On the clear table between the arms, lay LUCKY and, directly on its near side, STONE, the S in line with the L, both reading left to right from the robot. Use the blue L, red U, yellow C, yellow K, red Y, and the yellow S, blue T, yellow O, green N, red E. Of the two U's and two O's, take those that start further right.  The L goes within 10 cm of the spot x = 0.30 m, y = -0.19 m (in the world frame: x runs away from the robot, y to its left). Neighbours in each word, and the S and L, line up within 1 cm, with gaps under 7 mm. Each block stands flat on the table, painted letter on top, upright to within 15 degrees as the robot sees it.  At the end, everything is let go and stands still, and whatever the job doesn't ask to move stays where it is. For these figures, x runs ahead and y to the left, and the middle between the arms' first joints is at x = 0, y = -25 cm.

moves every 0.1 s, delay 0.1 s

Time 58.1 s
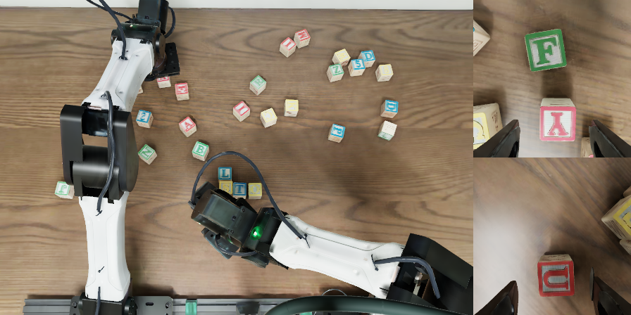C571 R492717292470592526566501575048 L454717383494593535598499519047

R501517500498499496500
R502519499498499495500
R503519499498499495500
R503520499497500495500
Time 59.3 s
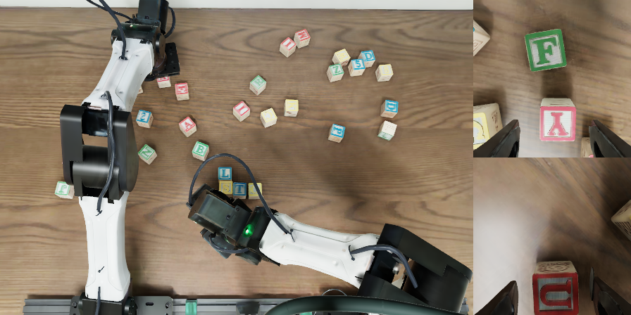C571 R491724292473593524566499575048 L454717383494593535598499519047

R501510499499500497500
R502510499499500497500
R503510498498500496500
R503510498498500496500
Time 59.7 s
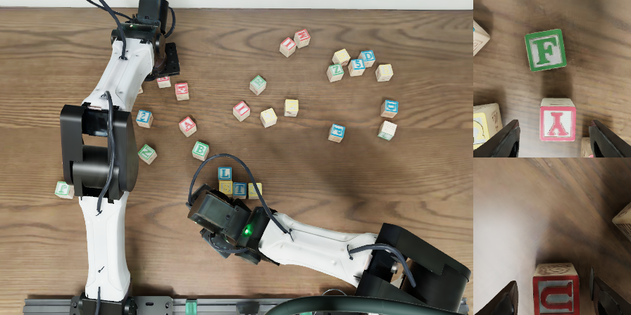C571 R491724292473593524566499575048 L454717383494593535598499519047

R502508499499500497500
R501503499
R500501500
hold
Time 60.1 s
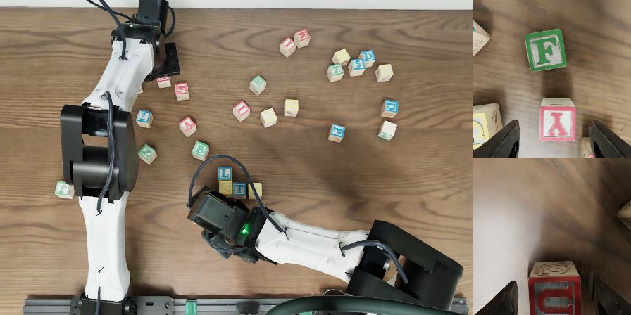C571 R492726292475594523566499575048 L454717383494593535598499519047

hold
hold
R498499500500500500480
R498499500500500501480
R498499501500500501485
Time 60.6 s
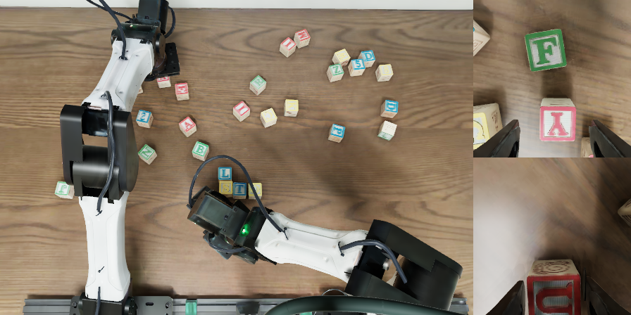C571 R492727292476595522566499575031 L454717383494593535598499519047

R498498501500500501493
R497493501501500502494
R496487502502500503494
R496477503503500505504
R495467504504500508500
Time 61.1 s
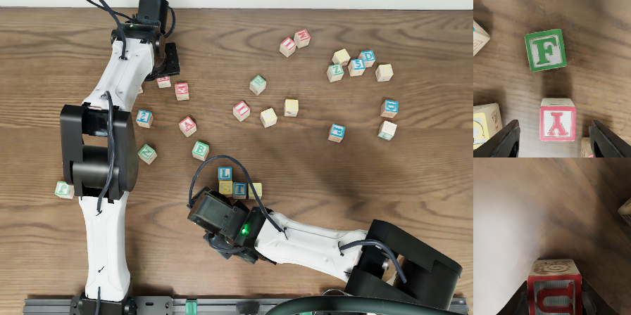C571 R493727291477595522566498576030 L454717383494593535598499519047

R493457504505500511500
R494453503506500511500
R499459509504497508500
R502463517503495505500
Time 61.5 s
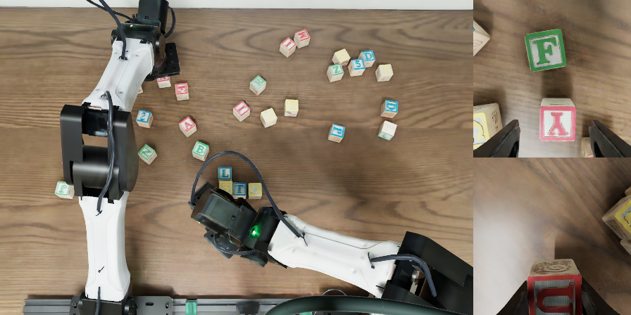C571 R492716292470592526565500576030 L454717383494594535598499519047

R506471530503488503500
R508477536503481502500
R510483538503475501500
R509488537503471500500
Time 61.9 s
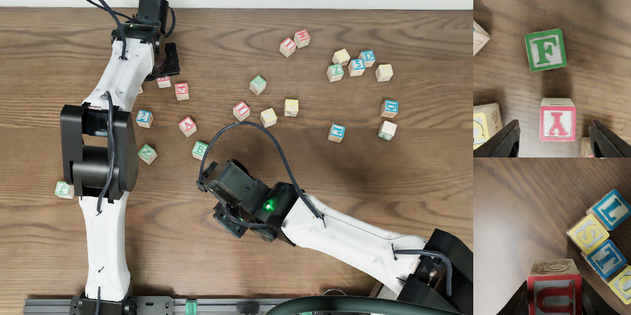C571 R497710304467592524558500581030 L454717383494594535598499519047

R509494534503470499500
R507497529502471500500
R504496522502476501500
R501498517503477501500
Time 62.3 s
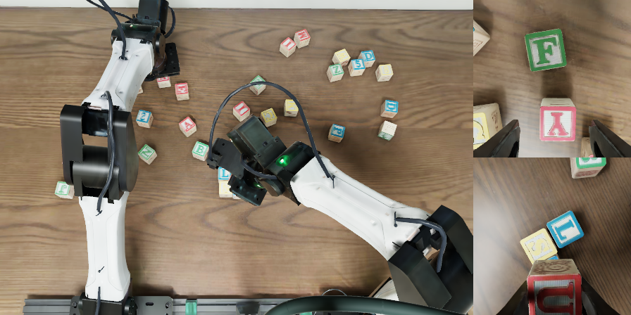C571 R501710314466593517540498591030 L454717383494594535598499519047

R501500514503479501500
R501502513502481501500
R501501510501485501500
R499501507502485501500
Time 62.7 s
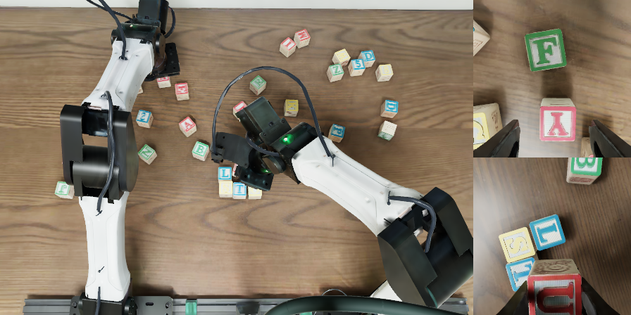C571 R503711319465593512523497597030 L454717383494594535598499519047

R498502505502485501500
R499504504502484501500
R499504503501486501500
R499503502501488502500
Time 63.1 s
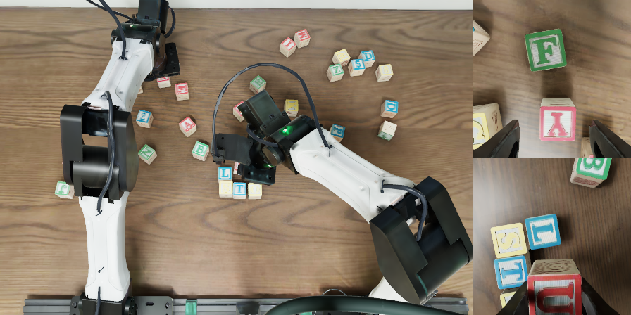C571 R503713321465593508508495600030 L454717383494594535598499519047

R498503501501489502500
R497501501501492502500
R497499501501495502500
R497497502500497502500
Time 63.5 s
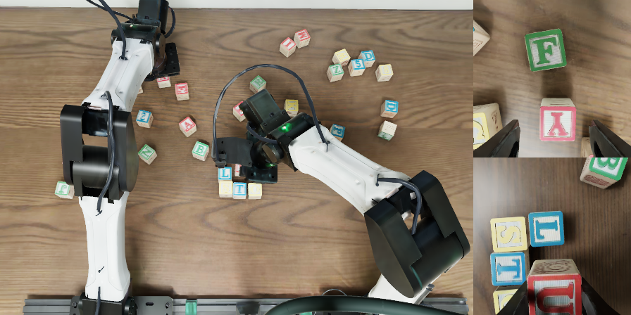C571 R503715321464593505501495600030 L454717383494594535598499519047

R497496502500498502500
R497496502
R498498500
R499498500
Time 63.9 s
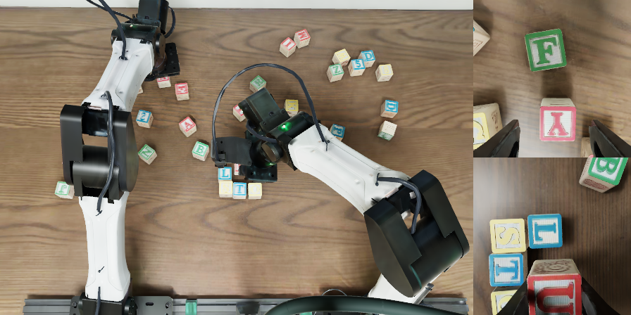C571 R503714321464593505499494600030 L454717383494594535598499519047

hold
hold
hold
hold
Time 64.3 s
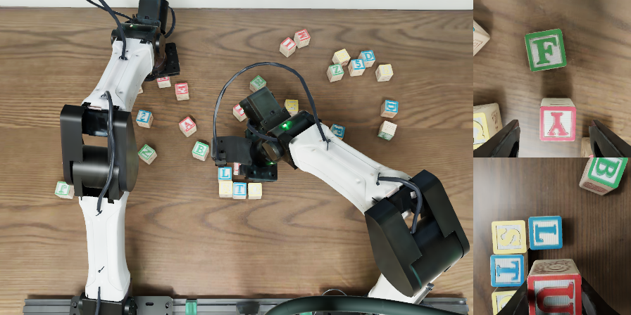C571 R503714321463593505499494600030 L454717383494594535598499519047

hold
R500504501 L502503499500501500500
R500508502499501500500 L503506498499501501500
R501515502498501499500 L504510497498502501500
R500518503498501499500 L505513498497502501500
